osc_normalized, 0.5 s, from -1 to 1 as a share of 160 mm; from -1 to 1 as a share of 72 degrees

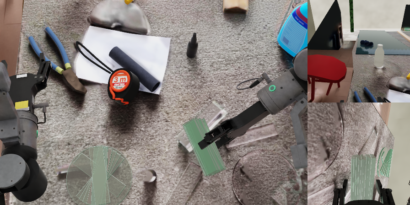R 315 -107 37, -14 82 -56, -2 56 83, 59. L 571 217 134, 96 -14 -24, -14 -99 1, 70. Camera 123 86 816, 38 -13 -92, -31 -95 0

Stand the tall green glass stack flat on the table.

[0.004, -0.099, 0.039, -0.192, -0.009, 0.001, -0.46, 0.000, 0.000, 0.000, 0.000, 0.000, 0.000, -1.00]
